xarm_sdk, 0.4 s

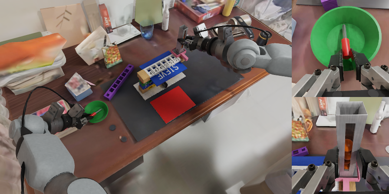R 747 -115 234, 88 14 -45, 15 -99 -1, 26. L 678 378 32, 29 -54 -79, -92 -37 -8, 13. Camera 231 308 814, 47 -22 -86, -44 -90 -1
right.set_servo_cartesian([746.8, -115.1, 233.8, -179.2, -63.0, 8.0])
right.set_gripper_position(220)
left.set_servo_cartesian([678.3, 377.7, 31.6, -173.9, -37.7, -71.7])
left.set_gripper_position(106)

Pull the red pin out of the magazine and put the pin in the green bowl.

right.set_servo_cartesian([746.8, -114.8, 233.9, -179.3, -63.0, 8.1])
right.set_gripper_position(1)
left.set_servo_cartesian([679.7, 377.8, 31.9, -173.9, -38.4, -71.9])
left.set_gripper_position(206)
